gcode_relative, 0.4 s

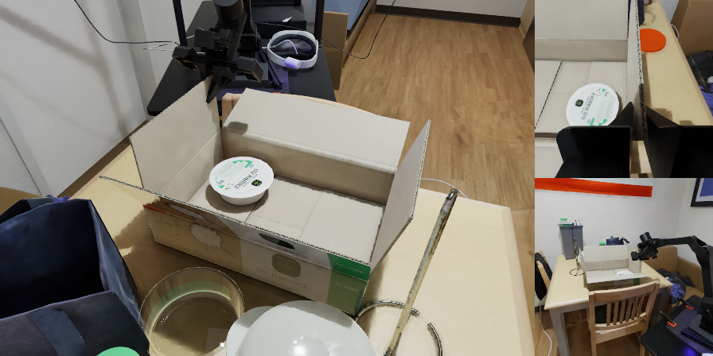R 532 -55 190, 67 -28 -69, -38 -92 1, 3. Camera 1230 71 562, -76 0 -65, 0 100 -1

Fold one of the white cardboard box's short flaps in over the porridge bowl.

G91 G1 X-49.2 Y9.5 Z-0.9 A0.0 B0.2 C-4.8 S0.0
